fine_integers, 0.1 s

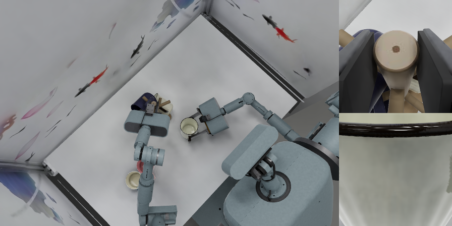R 369 -49 80, 32 86 -39, 91 -40 -13, 77. L 525 20 305, 40 -57 -72, -81 -58 1, 25. Camera 277 179 1443, 15 -16 -98, -71 -70 0
36949,-4949,7988,-18606,-11114,-11172,7690,52459,2031,30514,23382,-11945,9457,2452

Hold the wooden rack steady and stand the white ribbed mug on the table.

35722,-4527,6620,-18341,-12099,-11611,7015,52452,2027,30514,23388,-11942,9455,1886
